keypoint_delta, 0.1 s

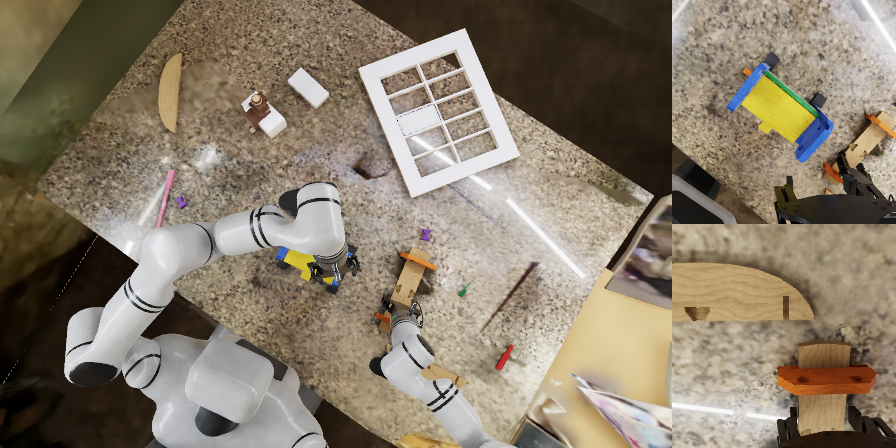R 162 1141 -64, 10 97 24, -92 -1 40, 58. L 7 932 3, 7 97 -25, 97 -1 24, 61. Camera 1163, 1 99 11, 100 -1 0

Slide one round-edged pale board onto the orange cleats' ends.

R501470492504500504491502498 L500500500504500501495500499
